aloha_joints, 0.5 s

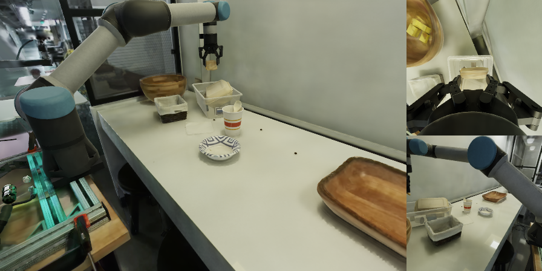R joints -174 -34 31 -87 -90 -56, 829 215 235, 0 0 -100, 88 -48 0, 65. Camera -52 -685 418, 59 67 -46, 73 -68 -5
[-3.045, -0.591, 0.534, -1.519, -1.570, -0.972, 0.76]

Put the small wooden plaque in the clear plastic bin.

[-3.040, -0.582, 0.532, -1.520, -1.568, -0.968, 0.29]
